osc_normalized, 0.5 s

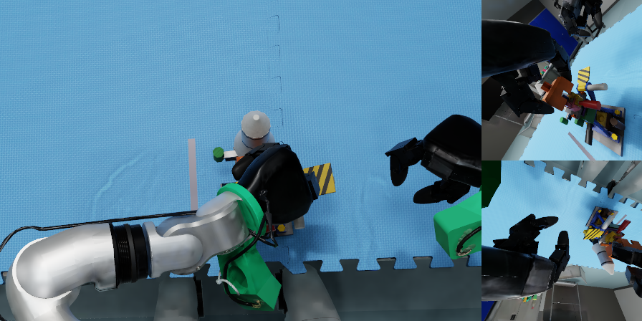R 284 -208 189, -16 34 -93, 66 73 15, 23, tips -2 67 133, -3 98 132, -43 38 56. L 295 -17 189, 50 20 -84, -14 98 15, 56, tips 8 -53 136, 5 -116 137, -37 -38 67. Camera 79 29 1040, 29 -2 -96, -7 -100 0

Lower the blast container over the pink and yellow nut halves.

[0.000, 0.000, 0.000, 0.000, 0.000, 0.000, 0.44, 0.000, 0.000, 0.000, 0.000, 0.000, 0.000, 0.000, 0.000, 0.000, 0.005, 0.004, -0.005, -0.003, 0.002, -0.003, 0.79, 0.000, 0.000, 0.000, 0.000, 0.000, 0.000, 0.000, 0.000, 0.000]
